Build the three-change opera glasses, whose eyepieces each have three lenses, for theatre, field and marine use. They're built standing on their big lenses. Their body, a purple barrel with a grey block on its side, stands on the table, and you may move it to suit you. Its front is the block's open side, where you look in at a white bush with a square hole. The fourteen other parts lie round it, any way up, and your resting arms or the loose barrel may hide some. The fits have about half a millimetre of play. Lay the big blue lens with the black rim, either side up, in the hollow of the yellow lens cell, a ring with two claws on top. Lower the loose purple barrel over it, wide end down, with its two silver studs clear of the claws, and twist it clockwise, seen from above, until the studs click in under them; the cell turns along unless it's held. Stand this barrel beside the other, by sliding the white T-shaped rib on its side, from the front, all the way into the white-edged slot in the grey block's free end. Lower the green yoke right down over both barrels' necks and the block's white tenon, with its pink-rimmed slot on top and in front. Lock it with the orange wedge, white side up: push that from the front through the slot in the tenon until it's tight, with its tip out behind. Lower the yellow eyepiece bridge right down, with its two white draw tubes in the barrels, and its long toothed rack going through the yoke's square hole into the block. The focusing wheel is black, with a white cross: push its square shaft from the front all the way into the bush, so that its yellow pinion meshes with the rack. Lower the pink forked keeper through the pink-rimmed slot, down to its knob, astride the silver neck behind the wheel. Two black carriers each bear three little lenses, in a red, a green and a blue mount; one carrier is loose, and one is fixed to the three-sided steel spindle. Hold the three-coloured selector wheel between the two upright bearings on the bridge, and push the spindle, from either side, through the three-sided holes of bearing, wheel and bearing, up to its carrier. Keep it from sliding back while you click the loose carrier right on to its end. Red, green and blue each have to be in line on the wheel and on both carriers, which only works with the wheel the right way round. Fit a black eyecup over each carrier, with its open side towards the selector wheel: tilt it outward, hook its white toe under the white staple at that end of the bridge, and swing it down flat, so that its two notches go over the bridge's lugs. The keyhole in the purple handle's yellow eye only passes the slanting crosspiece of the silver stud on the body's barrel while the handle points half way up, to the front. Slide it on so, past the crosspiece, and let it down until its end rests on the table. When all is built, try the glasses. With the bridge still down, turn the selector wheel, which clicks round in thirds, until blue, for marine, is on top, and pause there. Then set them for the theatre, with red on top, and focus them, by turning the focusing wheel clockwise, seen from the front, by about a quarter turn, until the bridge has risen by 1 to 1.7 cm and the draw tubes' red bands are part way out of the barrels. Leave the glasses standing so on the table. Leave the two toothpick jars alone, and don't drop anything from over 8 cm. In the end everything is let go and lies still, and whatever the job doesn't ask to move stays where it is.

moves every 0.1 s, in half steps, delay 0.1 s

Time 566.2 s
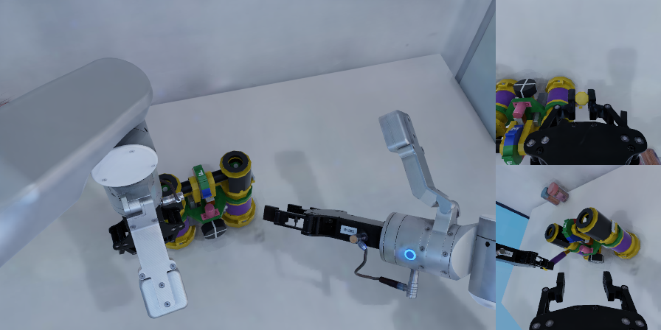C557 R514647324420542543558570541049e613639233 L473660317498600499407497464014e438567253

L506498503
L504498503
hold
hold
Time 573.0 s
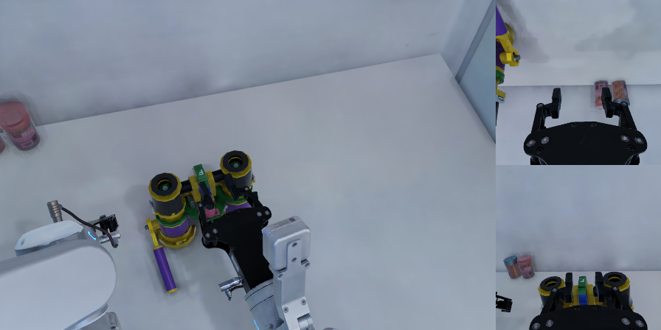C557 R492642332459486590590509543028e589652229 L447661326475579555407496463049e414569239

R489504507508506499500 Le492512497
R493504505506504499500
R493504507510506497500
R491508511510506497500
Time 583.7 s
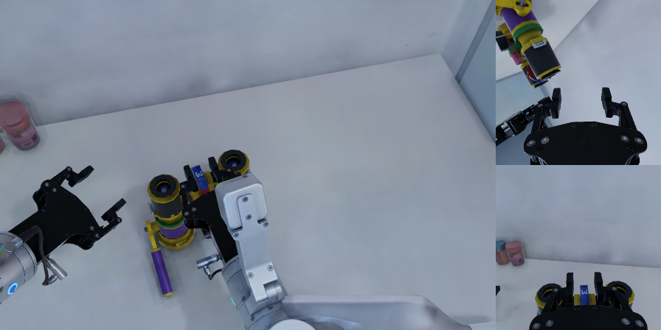C557 R489640335460497591591501540026e593623267 L459637328542545579437452561049e395573214

R508520489521500511500 L506482503509522507500
R505516493519502509500 L504488503507518507500
R502514500517502506500 L504486503507518505500
R499514506513500506500e484534480 L506486501507520507500e498510500
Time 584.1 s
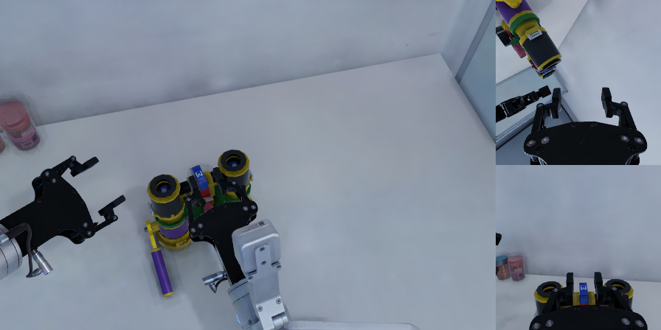C557 R489642334460483590591501541026e591628264 L460634329550543575447446566049e395574213

R499514510513502506500e485534476 L506486503507518507500e498510500
R503514508507502505500 L504490503506512503500
R502508502
hold
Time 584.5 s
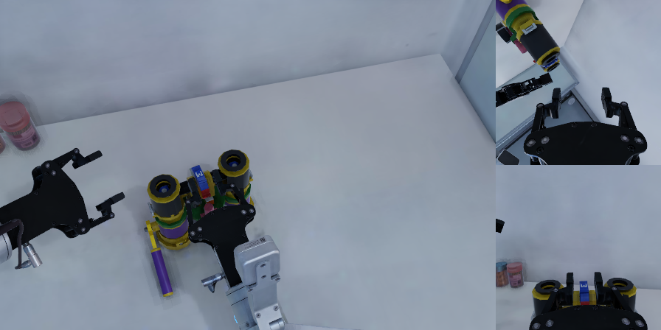C557 R489644335461476589591501541026e589632261 L460632329555542572455442568049e394575213

hold
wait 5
R497506508
R494512513502502500500
R492514515
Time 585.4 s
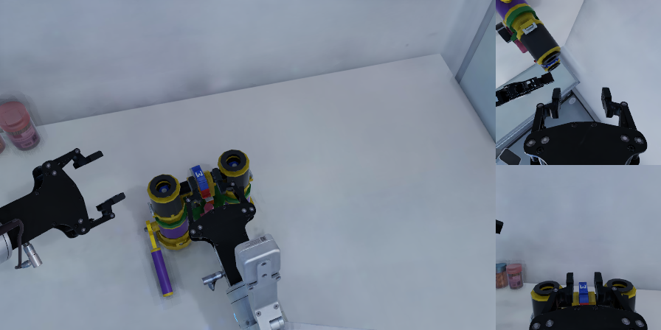C557 R488645337462475589592501540026e588633261 L461632329555542572455442568049e394575213

R492512511
R495510509e491514491
R494510511e491514489
R497510508
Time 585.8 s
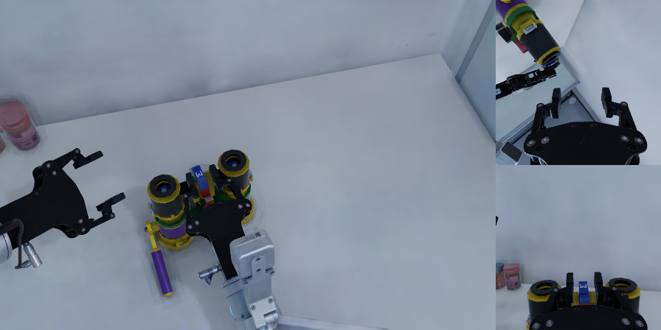C557 R487647339462475589592501540026e585634261 L461632329555542572455442568049e394575213

R497508506
R495506505
R496506503500498500473
R498502502500498500473
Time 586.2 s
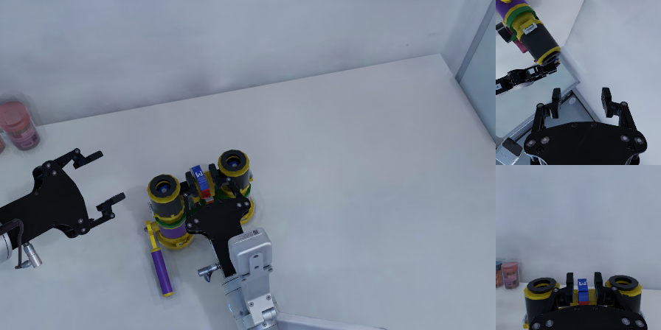C557 R487647340461474588591501540013e585635260 L461632329555542572455442568049e394575213

R500502502500500500485
R500502502500500500489
R500502502500500500489
R500502500500500500489
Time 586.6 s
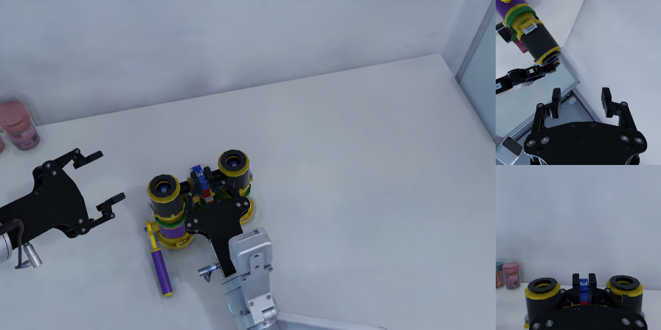C557 R487647340461474588591501541012e585635260 L461632329555542572455442568049e394575213

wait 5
R499500504487500494490
R497498508471500488490
R497498506468498486490
R497498506468498486490
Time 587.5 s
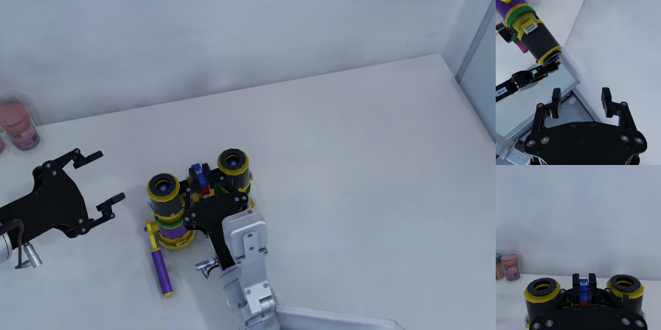C557 R486647341460492591592502540012e588632262 L461632329555542572455442568049e394575213

R497500506468498486490
R497498506468498486490
R497500506468500484490
R497500508470500484490e494486511
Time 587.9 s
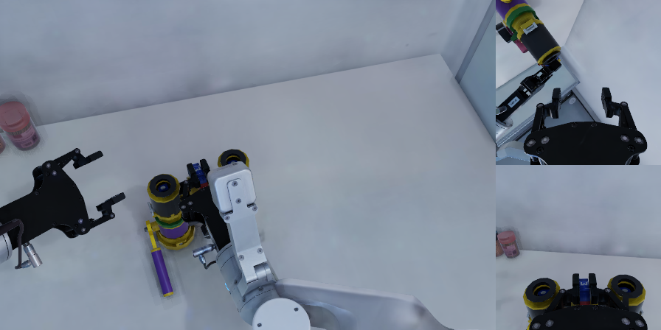C557 R485648343460519590592501540012e590627265 L461632329555542572455442568049e394575213

R497500508470500486490e490488513
R497502508467500488490
R497502508468500486490
R497502508470500486490
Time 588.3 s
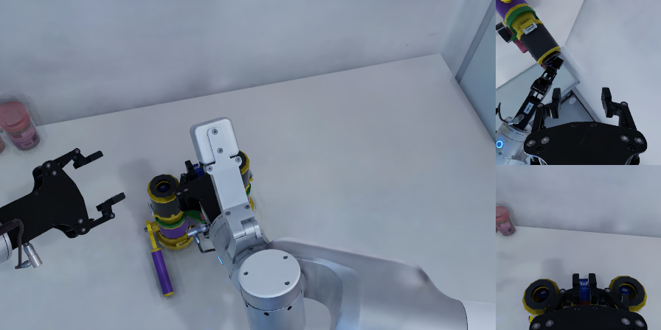C557 R485649344464547581592501540012e586623270 L461632329555542572455442568049e394575213

R497502508470500486490
R497502508468500486490
R497504510468500486490
R497504510470500486490
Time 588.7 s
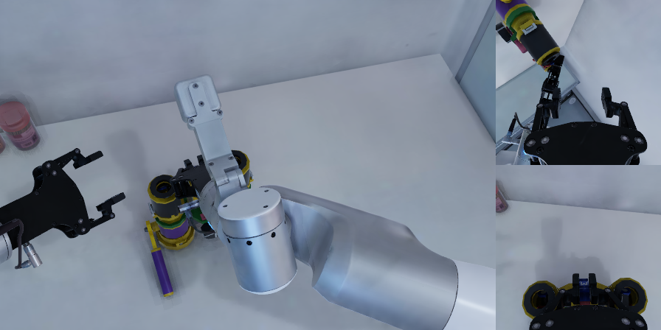C557 R484650345469566569592501540012e580618273 L461632329555542572455442568049e394575213

R497504508470500484490
R497504508468500484490
R497506508468500486490
R497506508470500486490
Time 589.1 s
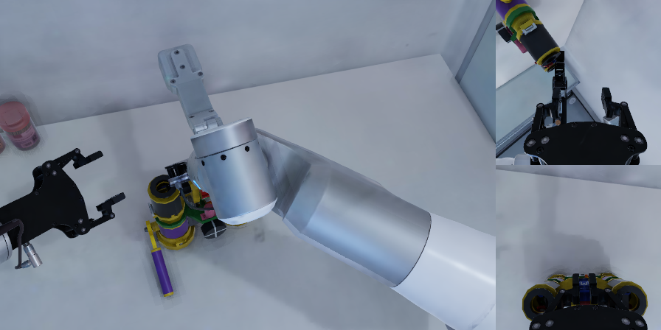C557 R484652346477583550591501540012e569610277 L461632329555542572455442568049e394575213

R497506506470500486490
R497506506468502484490e434422514
R499504506481502489490e461442509
R501498506
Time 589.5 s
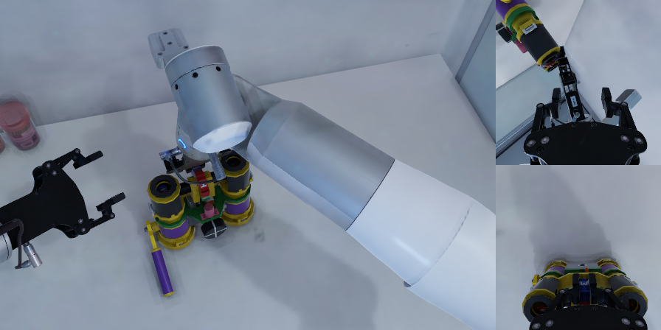C557 R484653347485594532592501540012e559601280 L461632329555542572455442568049e394575213

hold
hold
hold
R500500500502500500514
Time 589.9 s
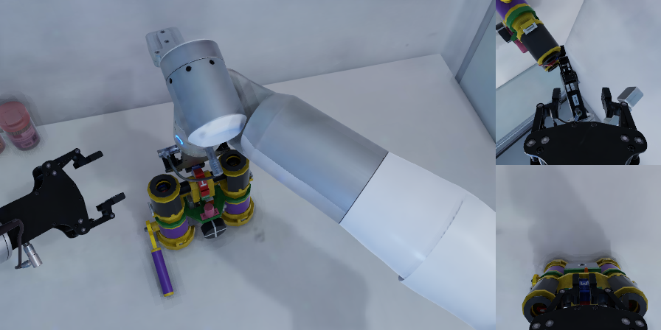C557 R484653347486594532592500540012e558599280 L461632329555542572455442568049e394575213

R500500500502500500510
R500500500500500500507
hold
hold
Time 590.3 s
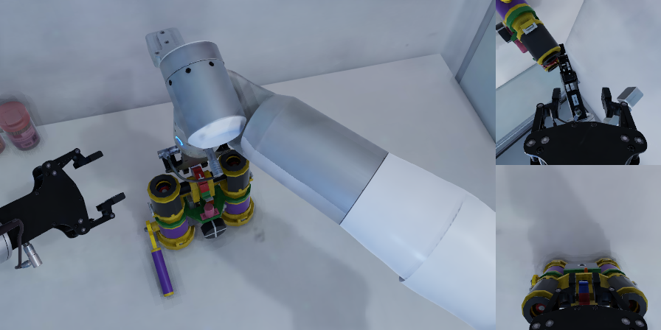C557 R484654347486594532592500540020e558600280 L461632329555542572455442568049e394575213

hold
hold
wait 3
R502478498
R505456495
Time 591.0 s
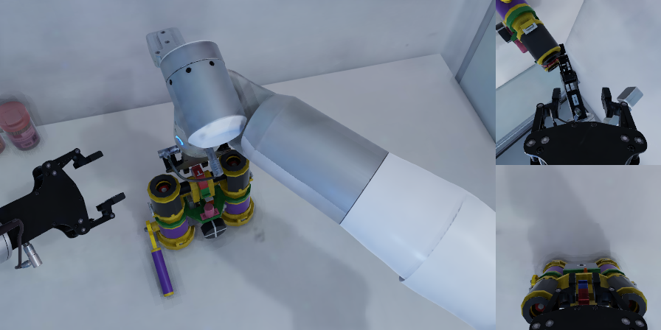C557 R484653346486594532592500540020e560599280 L461632329555542572455442568049e394575213

R507438493513500506500
R507434491523498511500e573474512
R512458469529496512506e596486507
R522474458535496511506
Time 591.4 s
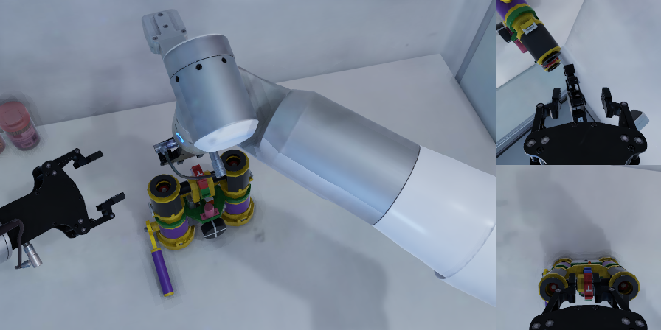C557 R484640343479587545592501540022e569598281 L461632329555542572455442568049e394575213

R516494440532494514511
R515506435530494516508
R514526439530494514511e573520481
R513542445530494514507e563520478
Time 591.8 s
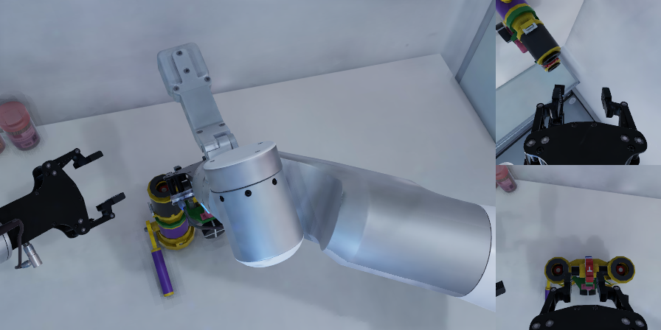C557 R486639332468569565590501543034e585603278 L461632329555542572455442568049e394575213

R514556457530496504511
R511568463527496497508
R508572469522498485511
R509574475519502474507
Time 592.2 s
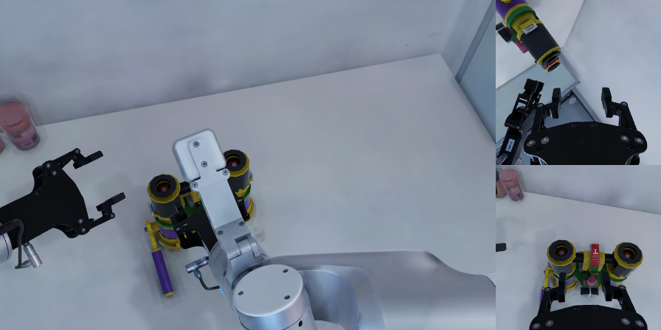C557 R489651326469553579589487544048e589609276 L461632329555542572455442568049e394575213

R501568480522500473500
R500566482520500472500
R502544488511502481500
R501536496508500485500
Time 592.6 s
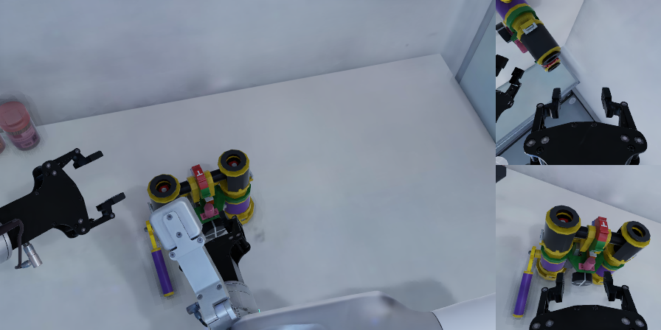C557 R489661324477547585585467541050e583618273 L461632329555542572455442568049e394575213

R503534504512502483500
R506542499510504485500e496612435
R512560485499506492500
R506534499503502490500
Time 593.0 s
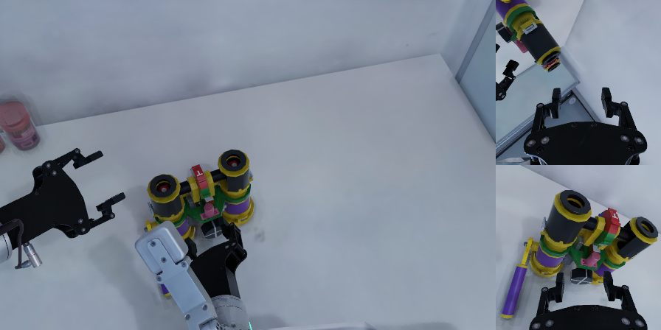C557 R490667324482542589582456537050e581628267 L461632329555542572455442568049e394575213

R503518506505500493500
R503516506505500495500e496524481
R503516506503500494500e497528477
R504522503501502494500
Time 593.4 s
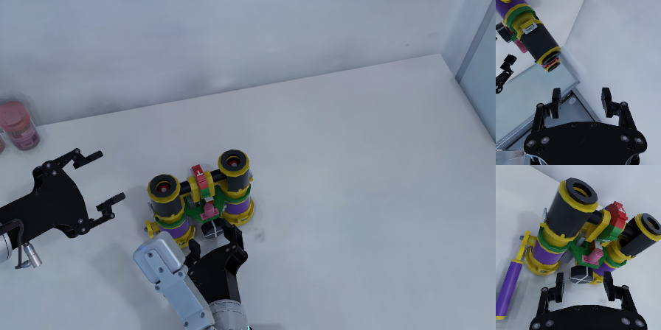C557 R490669326484539590580452535050e580631265 L461632329555542572455442568049e394575213

R503516504
R502510502
R500504500e500514488
Re500514488
